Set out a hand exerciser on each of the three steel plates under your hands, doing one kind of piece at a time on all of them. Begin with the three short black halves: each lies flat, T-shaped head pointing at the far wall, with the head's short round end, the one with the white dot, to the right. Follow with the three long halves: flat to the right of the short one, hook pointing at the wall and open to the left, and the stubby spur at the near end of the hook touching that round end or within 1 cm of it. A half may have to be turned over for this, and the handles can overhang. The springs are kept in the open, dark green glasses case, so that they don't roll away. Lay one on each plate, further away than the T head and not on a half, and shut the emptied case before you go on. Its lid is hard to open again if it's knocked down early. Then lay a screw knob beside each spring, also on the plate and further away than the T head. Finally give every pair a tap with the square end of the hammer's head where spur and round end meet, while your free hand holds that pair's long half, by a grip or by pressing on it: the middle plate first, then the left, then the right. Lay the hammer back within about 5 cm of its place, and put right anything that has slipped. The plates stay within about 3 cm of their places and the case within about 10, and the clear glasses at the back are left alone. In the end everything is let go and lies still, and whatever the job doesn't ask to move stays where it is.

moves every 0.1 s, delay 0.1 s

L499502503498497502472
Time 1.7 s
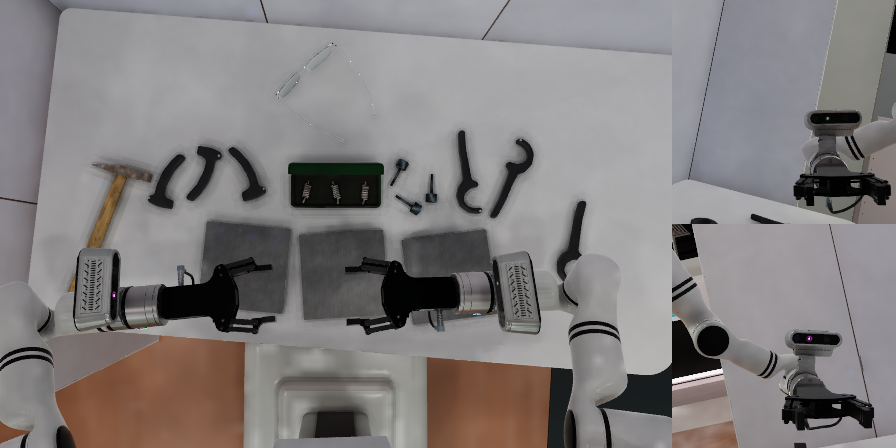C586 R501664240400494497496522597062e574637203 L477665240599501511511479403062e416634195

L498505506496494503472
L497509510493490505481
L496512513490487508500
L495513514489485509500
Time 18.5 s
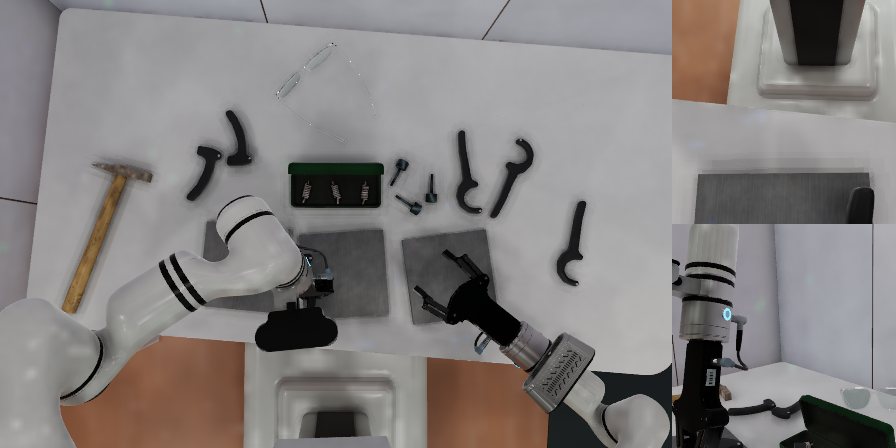C586 R532681249423513563564506577062e575638161 L490702235512596474401512499016e437614229

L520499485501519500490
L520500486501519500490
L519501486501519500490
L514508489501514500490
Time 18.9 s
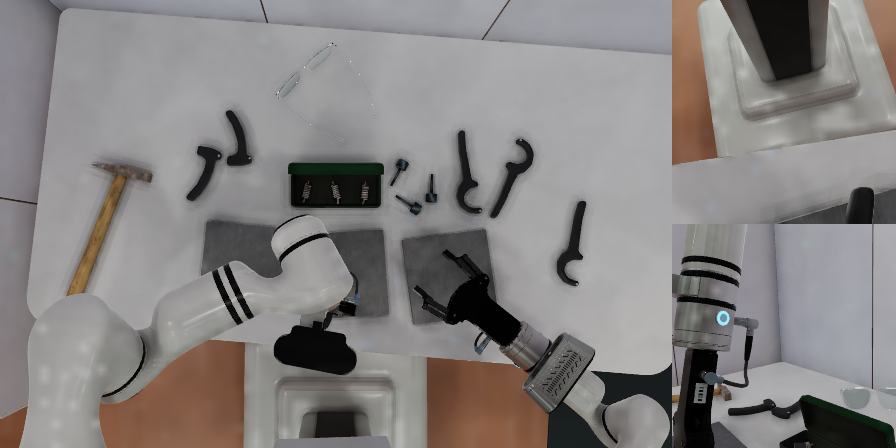C586 R532681249423513563564506577062e575638161 L497703230506596473403512523016e446613230

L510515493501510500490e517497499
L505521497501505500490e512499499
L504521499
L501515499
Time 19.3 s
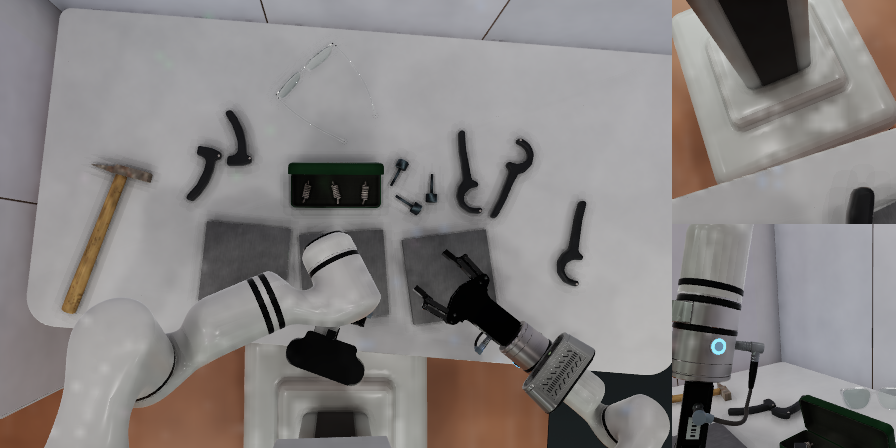C586 R532681249423513563564506577062e575638161 L500709228502597474407511535016e452613229

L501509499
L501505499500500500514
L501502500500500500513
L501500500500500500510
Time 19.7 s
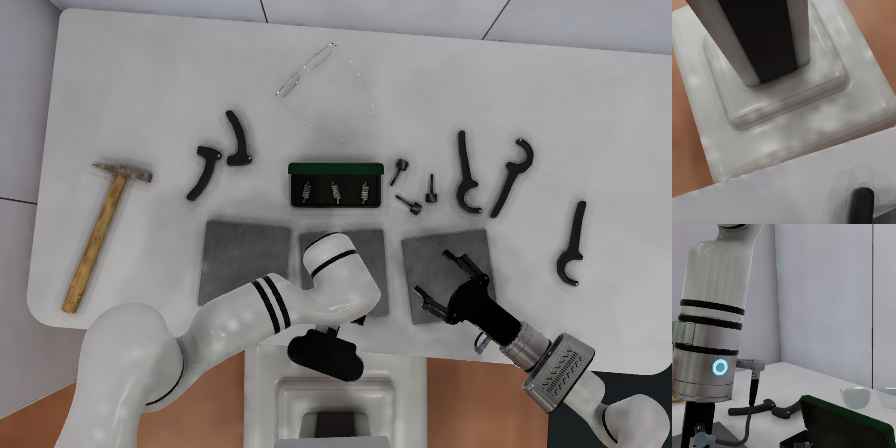C586 R532681249423513563564506577062e575638161 L500712228502597474407511535021e454614228

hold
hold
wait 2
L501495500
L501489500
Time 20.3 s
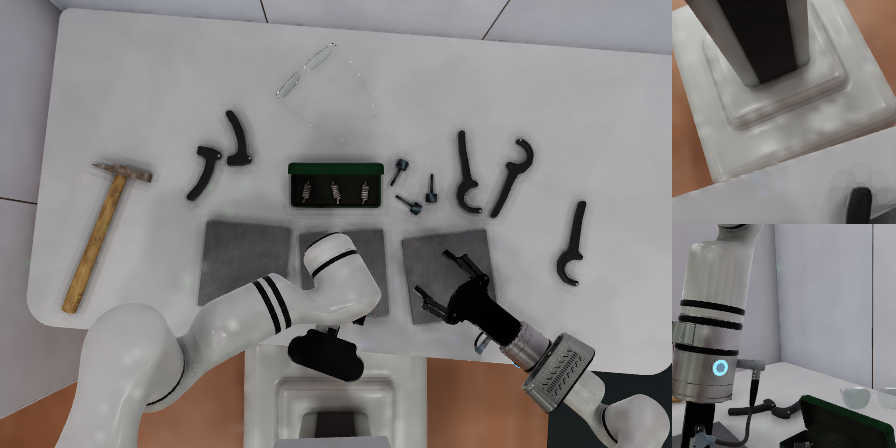C586 R532681249423513563564506577062e575638161 L500712228502597474407511535027e454613228

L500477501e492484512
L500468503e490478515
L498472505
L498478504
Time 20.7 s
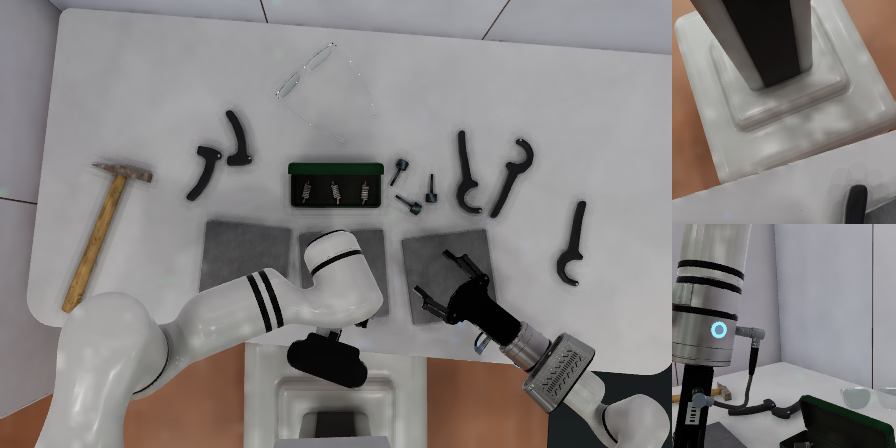C586 R532681249423513563564506577062e575638161 L500702228502597474407511535027e451608232

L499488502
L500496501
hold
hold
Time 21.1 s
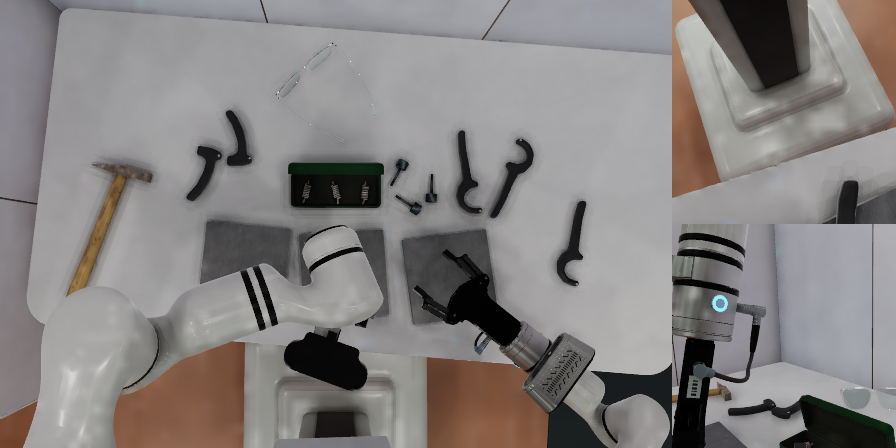C586 R532681249423513563564506577062e575638161 L500699229502597474407511535027e450606234

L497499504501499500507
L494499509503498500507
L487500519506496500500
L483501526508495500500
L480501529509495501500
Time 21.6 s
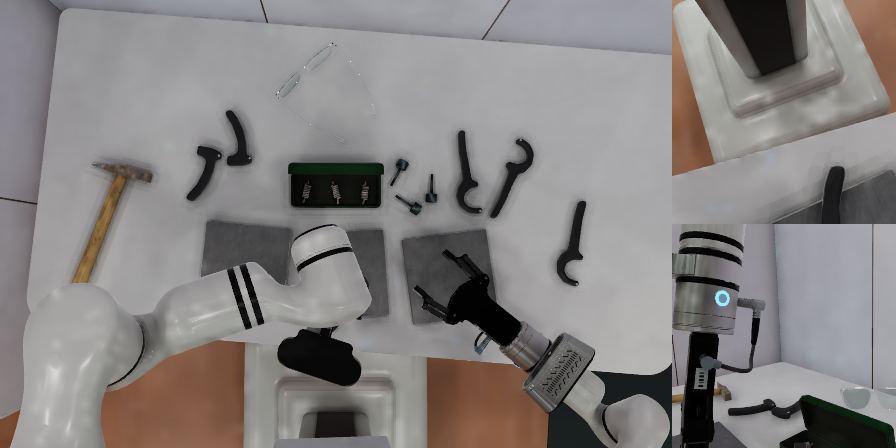C586 R532681249423513563564506577062e575638161 L497698234503598480406510531033e446605234

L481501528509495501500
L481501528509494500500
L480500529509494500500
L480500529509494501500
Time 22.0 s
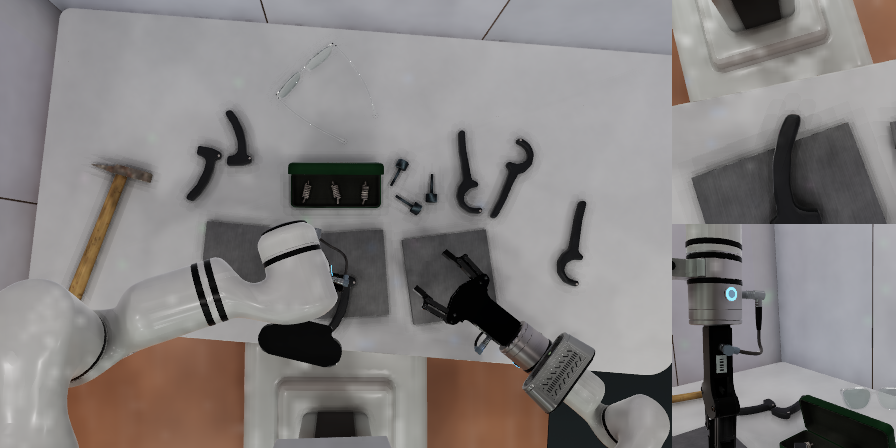C586 R532681249423513563564506577062e575638161 L489699247504600494403506524033e438604235

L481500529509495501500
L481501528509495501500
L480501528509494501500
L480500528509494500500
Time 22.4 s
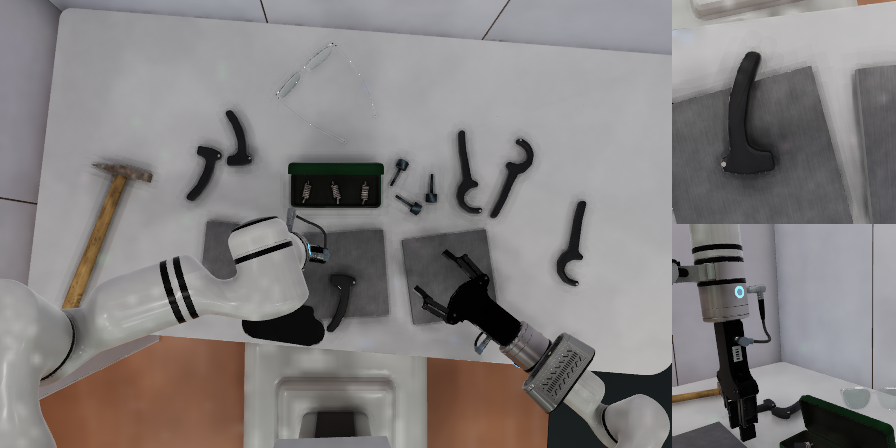C586 R532681249423513563564506577062e575638161 L482699259503600507401502516033e432603235

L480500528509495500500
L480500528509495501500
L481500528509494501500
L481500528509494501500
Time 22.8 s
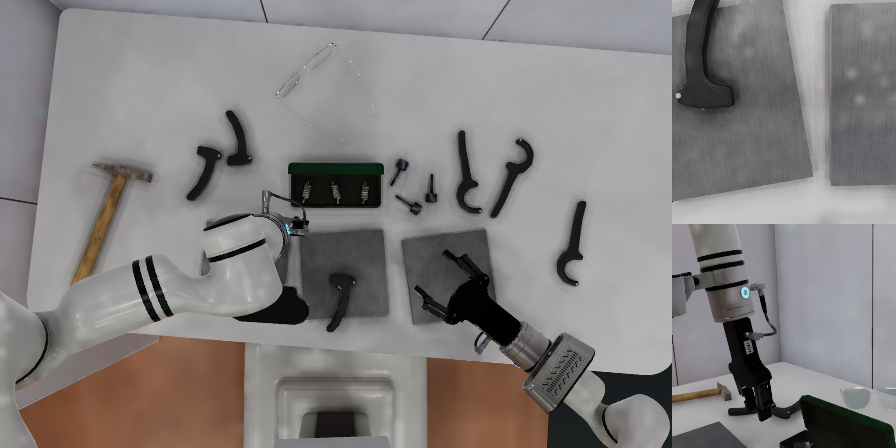C586 R532681249423513563564506577062e575638161 L475698270502598520400501508033e427603234

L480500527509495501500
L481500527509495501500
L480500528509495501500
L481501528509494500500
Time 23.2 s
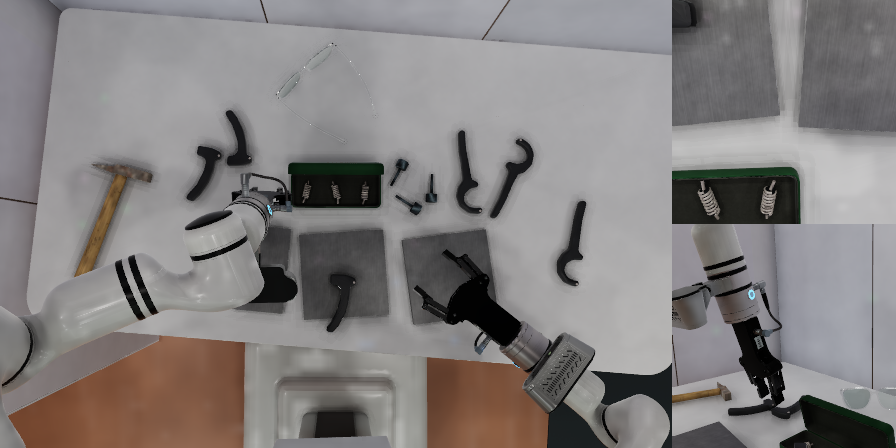C586 R532681249423513563564506577062e575638161 L468698282500595532400499500033e424603233

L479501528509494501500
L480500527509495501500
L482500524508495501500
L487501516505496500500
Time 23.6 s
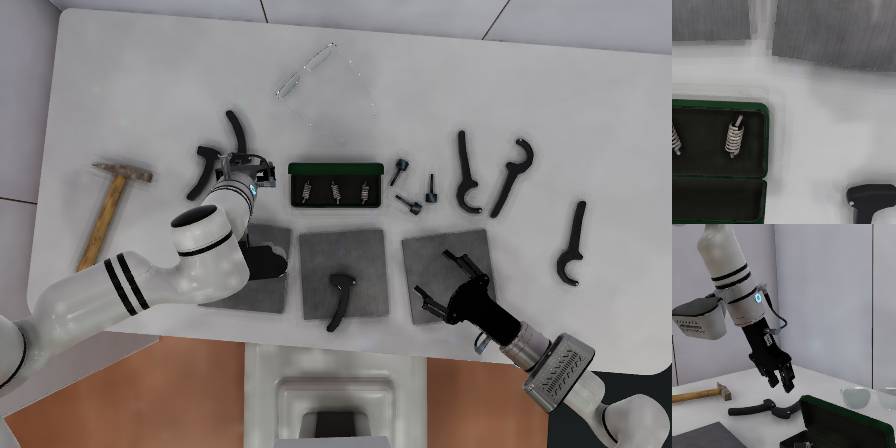C586 R532681249423513563564506577062e575638161 L461698293496590544400500492033e422604232

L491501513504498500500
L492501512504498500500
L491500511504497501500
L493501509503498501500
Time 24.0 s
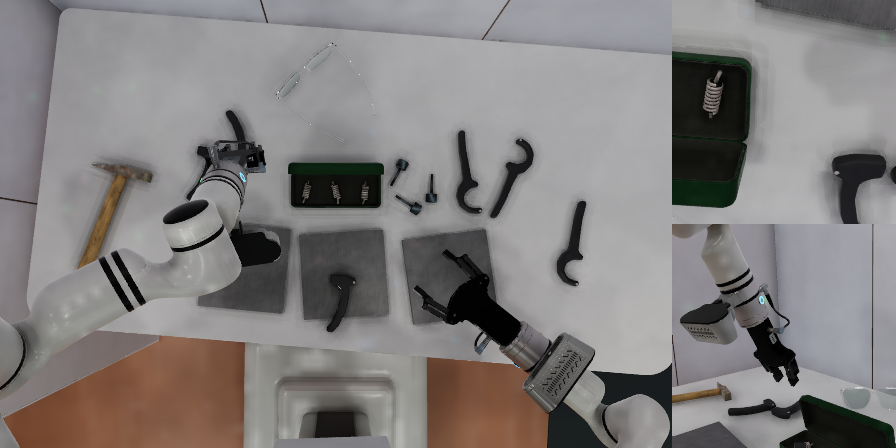C586 R532681249423513563564506577062e575638161 L458698298494587549401500488033e421605232

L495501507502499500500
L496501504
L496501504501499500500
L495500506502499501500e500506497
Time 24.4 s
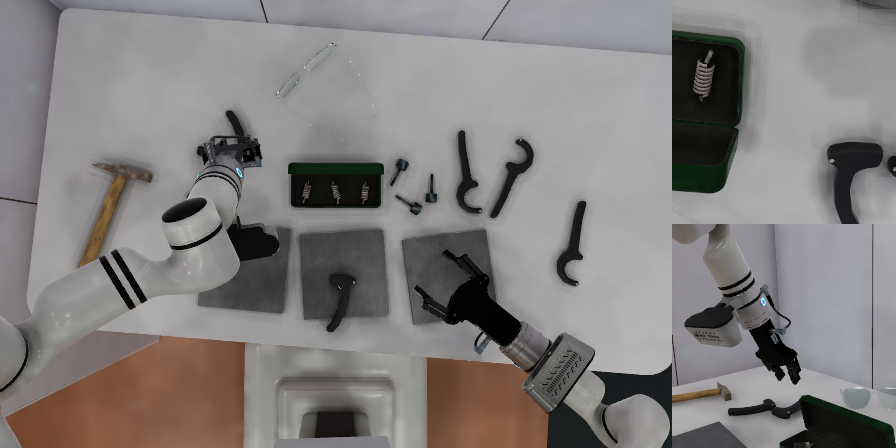C586 R532681249423513563564506577062e575638161 L457698300494586550401500487033e421606231

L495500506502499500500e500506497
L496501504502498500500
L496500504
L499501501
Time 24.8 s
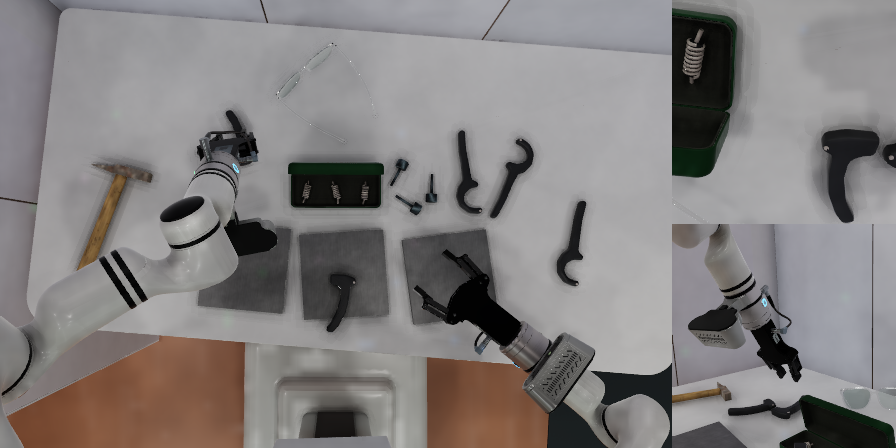C586 R532681249423513563564506577062e575638161 L455698303493585553401501485033e421607231

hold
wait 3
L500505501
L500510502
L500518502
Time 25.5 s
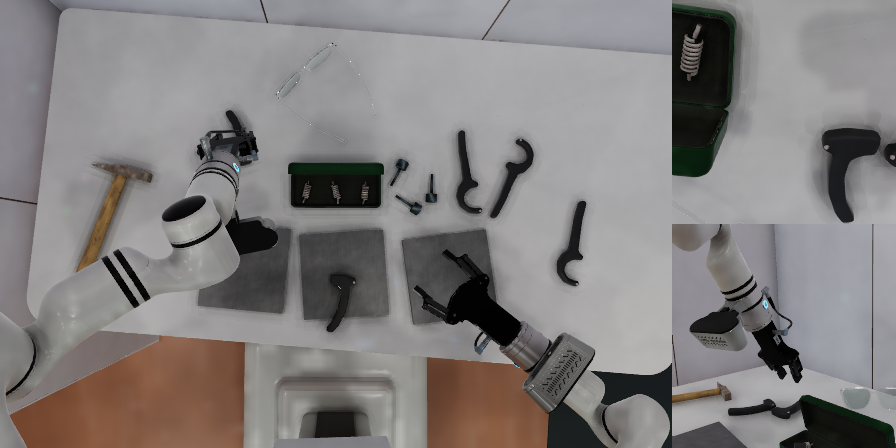C586 R532681249423513563564506577062e575638161 L455700303492584553401501485033e423609230

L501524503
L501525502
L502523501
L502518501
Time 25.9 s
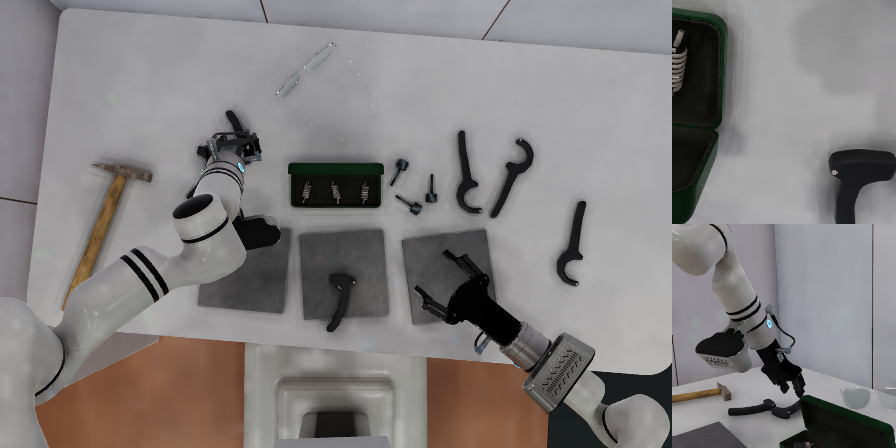C586 R532681249423513563564506577062e575638161 L455708305492584553401500485033e427612229

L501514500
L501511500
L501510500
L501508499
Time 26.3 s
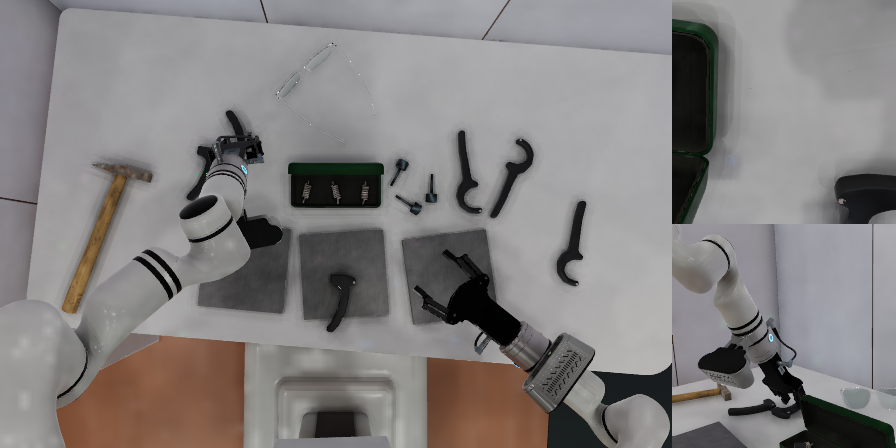C586 R532681249423513563564506577062e575638161 L455714305492585553401501484033e431615228

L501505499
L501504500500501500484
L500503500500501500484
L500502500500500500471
